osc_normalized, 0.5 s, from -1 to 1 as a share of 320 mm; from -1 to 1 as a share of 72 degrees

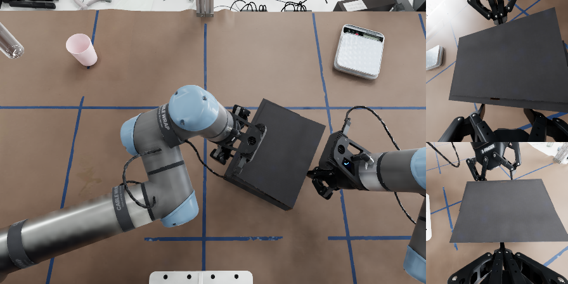R 355 -282 98, 19 36 -91, 88 -48 0, 0. L 453 -99 90, 14 -35 -92, -84 45 -30, 88. Camera 189 -20 792, 35 -1 -94, -1 -100 1

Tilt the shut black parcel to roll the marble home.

[0.004, 0.007, 0.006, -0.001, -0.001, 0.014, 1.00, -0.006, 0.013, 0.008, 0.002, -0.001, 0.012, -0.99]
